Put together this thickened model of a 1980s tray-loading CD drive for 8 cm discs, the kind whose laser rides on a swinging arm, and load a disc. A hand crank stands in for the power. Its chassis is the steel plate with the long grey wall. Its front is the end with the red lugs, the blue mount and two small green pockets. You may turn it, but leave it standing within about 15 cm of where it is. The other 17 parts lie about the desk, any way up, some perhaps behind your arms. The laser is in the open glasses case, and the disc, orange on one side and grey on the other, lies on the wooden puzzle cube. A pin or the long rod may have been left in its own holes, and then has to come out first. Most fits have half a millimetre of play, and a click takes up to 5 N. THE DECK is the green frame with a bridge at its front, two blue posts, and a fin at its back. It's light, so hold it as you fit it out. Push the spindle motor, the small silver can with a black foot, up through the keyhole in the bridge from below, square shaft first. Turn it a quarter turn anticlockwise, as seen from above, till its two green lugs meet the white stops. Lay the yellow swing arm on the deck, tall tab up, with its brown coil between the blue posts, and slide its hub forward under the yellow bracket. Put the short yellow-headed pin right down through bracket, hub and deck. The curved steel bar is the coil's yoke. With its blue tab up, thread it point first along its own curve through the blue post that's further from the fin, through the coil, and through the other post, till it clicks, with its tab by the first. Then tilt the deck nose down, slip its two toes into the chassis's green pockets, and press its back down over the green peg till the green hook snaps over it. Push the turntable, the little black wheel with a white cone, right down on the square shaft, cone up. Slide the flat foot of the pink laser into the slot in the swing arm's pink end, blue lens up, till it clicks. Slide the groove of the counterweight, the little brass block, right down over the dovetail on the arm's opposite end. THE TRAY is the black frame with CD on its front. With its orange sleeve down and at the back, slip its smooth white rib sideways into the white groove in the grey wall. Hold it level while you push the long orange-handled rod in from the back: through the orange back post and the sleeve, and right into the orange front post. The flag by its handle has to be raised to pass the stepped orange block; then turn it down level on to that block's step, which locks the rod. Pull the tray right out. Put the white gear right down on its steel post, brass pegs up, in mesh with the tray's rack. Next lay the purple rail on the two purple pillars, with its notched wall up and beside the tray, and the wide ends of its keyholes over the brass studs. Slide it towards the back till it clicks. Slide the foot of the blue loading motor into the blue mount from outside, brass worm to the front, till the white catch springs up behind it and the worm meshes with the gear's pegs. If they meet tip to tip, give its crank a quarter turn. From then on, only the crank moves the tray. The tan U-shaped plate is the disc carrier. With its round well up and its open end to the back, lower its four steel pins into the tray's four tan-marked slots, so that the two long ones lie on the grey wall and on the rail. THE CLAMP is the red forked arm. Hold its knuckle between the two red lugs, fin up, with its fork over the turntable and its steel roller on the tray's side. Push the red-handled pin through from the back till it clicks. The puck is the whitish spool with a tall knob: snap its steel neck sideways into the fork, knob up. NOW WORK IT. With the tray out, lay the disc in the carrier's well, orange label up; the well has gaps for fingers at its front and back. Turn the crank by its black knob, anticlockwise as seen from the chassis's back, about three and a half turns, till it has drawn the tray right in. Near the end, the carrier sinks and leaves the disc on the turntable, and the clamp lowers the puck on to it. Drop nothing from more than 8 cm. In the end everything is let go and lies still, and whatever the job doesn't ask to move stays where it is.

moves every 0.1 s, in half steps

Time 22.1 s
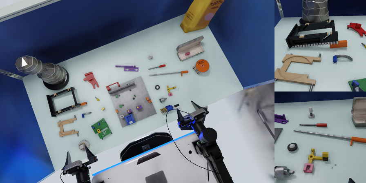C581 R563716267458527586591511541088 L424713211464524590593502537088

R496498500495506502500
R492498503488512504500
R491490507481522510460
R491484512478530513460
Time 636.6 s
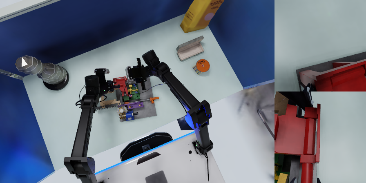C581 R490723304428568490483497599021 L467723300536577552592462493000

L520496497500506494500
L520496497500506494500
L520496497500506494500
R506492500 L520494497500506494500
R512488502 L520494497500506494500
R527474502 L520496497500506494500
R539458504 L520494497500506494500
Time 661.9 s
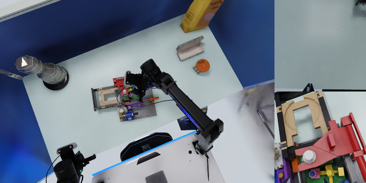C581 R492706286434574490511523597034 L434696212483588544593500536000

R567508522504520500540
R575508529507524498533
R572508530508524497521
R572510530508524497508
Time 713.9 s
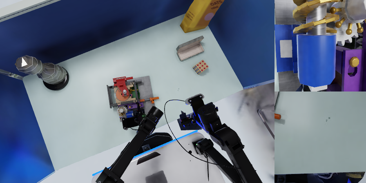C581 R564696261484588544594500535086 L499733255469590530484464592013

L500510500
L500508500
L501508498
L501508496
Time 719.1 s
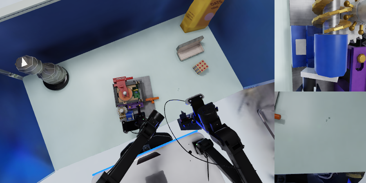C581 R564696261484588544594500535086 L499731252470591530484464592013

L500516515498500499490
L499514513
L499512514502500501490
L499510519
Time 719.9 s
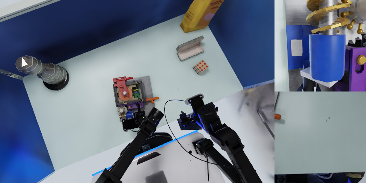C581 R564696261484588544594500535086 L499732253470591527485467593013

L499506525509498499490
L499506525509498499490
L499506525509498499490
L499506525509498499490
L499506525509498499490
L499506525509498499490
L499504519507498498490
L499502513504500500490
L498502510
L499502504502500501490
L500500500500500500490
L499500497
hold
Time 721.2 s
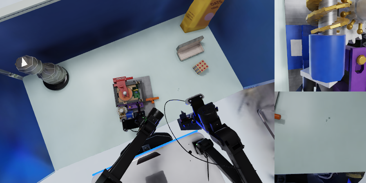C581 R564696261484588544594500535086 L499732253470591528485467593013

hold
hold
hold
L498500499497500501515
L498500499497500501515
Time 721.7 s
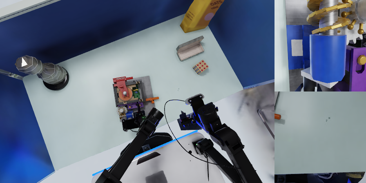C581 R564696261484588544594500535086 L499733252470592527485468594020

L498500499499500502512
L500498506
L501498509
L500498506
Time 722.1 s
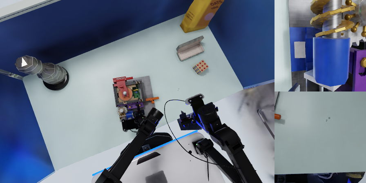C581 R564696261484588544594500535086 L499733252470592526485468594026

L500498504
L504488500
L508480497
L512460485
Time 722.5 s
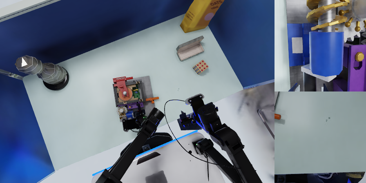C581 R564696261484588544594500535086 L500730252470591527485467593026

L516444481
L518434477
L515434478
L506460485
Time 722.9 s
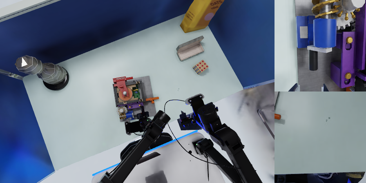C581 R564696261484588544594500535086 L504720249470591528486467593026

L497482490
L495494496
L497494497
L496494499
L498494499
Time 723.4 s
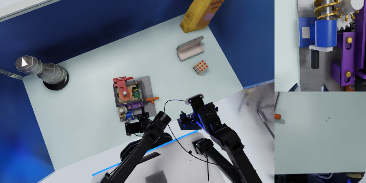C581 R564696261484588544594500535086 L504719249469591527485467593026

L498496499
hold
hold
hold
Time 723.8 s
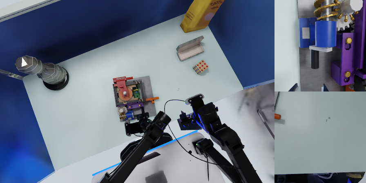C581 R564696261484588544594500535086 L504719248469591527485467593026

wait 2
R498500499 L484494492499508502500
L470490484499516504500
L453482477497528507500
L441482475496534509500
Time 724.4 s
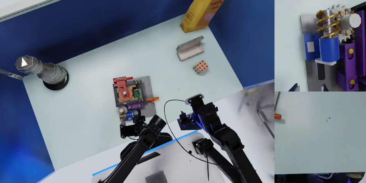C581 R563696261483588544594500535086 L496716244469591529496469595026

L460488482497528507500
L460488482497530507500
L451488477496534509500
L460488482497526507500
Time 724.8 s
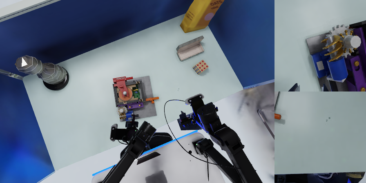C581 R563696261484589544594500535086 L487713239470590532514471595026

L459486484497528507500
L452488475496534509500
L460488480497528507500
L460488482496530509500
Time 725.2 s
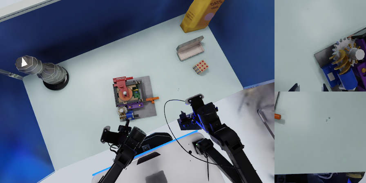C581 R563696261484589544594500535086 L478710235472589535530474592026

L451488477494534510500
L460488482495526507500
L462490481495530507500
L454492474495536509500
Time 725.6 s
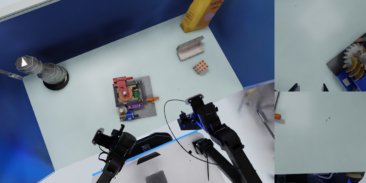C581 R563696261484589544594500535086 L469707230473588538547478586026

L463490479495528507500
L464490482495530507500
L454492476492536510500
L462490481495528507500
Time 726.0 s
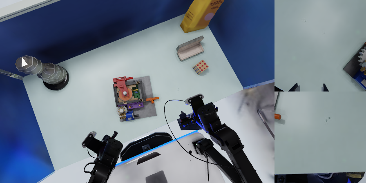C581 R563696261484589544594500535086 L459704225474588540561482577026

L465490480495530509500
L456492474493536508500
L464492482493530506500
L465490480493532508500
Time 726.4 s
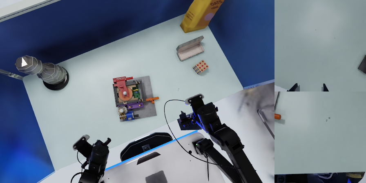C581 R563696261484589544594500535086 L451701221476587542572487568026

L456490474493536508500
L463490479495530507500
L472494485495530507500
L472496485493528506500
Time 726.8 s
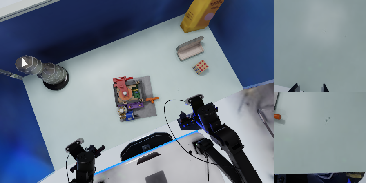C581 R563696261484589544594500535086 L444699217479588543583493556026

L469492486495528507500
L480496490496524505500
L485496494497520501500
L489498496497518501500
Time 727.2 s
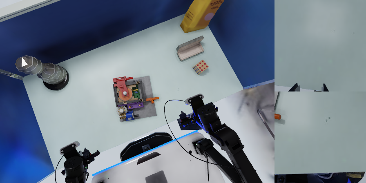C581 R563696261484589544594500535086 L437697213480588543589498545026

L490498498497516501500
L493498502498514499500
L493496502500512500500
L493494502500512500500
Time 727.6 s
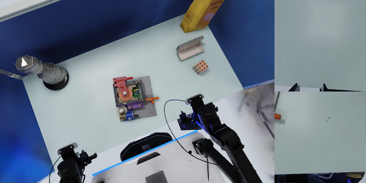C581 R563696261484589544594500535086 L434697211482588543592500540026

L493494502500512500500
L498496506500510500500
L502498507503508499500
L505498508503506497500
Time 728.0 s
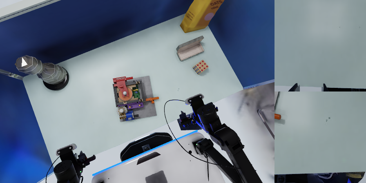C581 R563696261484588544594500535086 L433696210482588543593501537026

L505500510
L505502510
L505502510
L503500508
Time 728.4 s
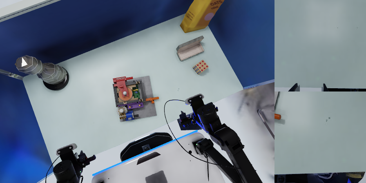C581 R563696261484588544594500535086 L434696211484588544593500536026

L502500505
hold
hold
hold
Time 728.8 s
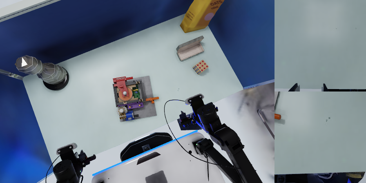C581 R563696261484588544594500535086 L434696212484588544594499535026

hold
hold
hold
hold
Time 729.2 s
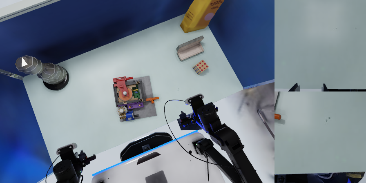C581 R563696261484588544594500535086 L434696212484588544594499535026

hold
hold
hold
hold
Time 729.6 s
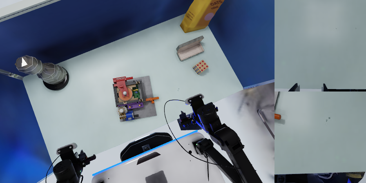C581 R563696261484588544594500535086 L434696212484588544594499535026

hold
hold
hold
hold
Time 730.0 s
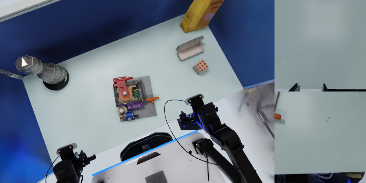C581 R563696261484588544594500535086 L434696212484588544594499535026

done
